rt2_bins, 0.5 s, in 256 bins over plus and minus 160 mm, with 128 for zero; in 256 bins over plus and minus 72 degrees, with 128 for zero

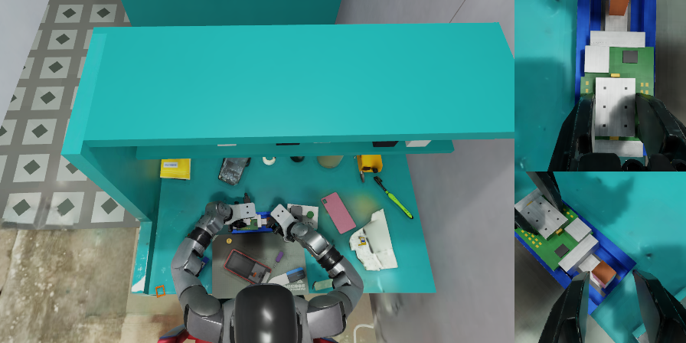R 311 -49 66, 50 51 -70, 72 -69 1, 32. L 313 47 45, 2 -50 -87, -100 -4 1, 29. Camera 9 27 1188, 39 -2 -92, -3 -100 1

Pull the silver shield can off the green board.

0 128 127 128 128 128 127 154 128 128 128 128 128 128 210
